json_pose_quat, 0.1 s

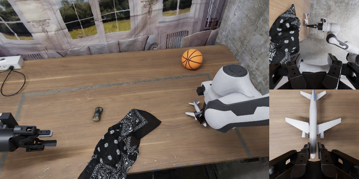R 454 -375 61, 0 -2 -100, 1 -100 2, 15. L 389 235 206, -4 -99 -13, 7 -13 99, 60. Camera 106 -13 791, 61 -8 -79, -13 -99 0
{"right": {"position": [0.454, -0.375, 0.061], "rotation": [0.012, 1.000, 0.003, 0.002], "gripper": 0.015}, "left": {"position": [0.389, 0.235, 0.206], "rotation": [0.660, 0.751, 0.013, -0.036], "gripper": 0.060}}

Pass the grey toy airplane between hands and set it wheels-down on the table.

{"right": {"position": [0.449, -0.373, 0.041], "rotation": [0.004, 1.000, 0.005, 0.005], "gripper": 0.000}, "left": {"position": [0.391, 0.235, 0.204], "rotation": [0.660, 0.750, 0.013, -0.037]}}
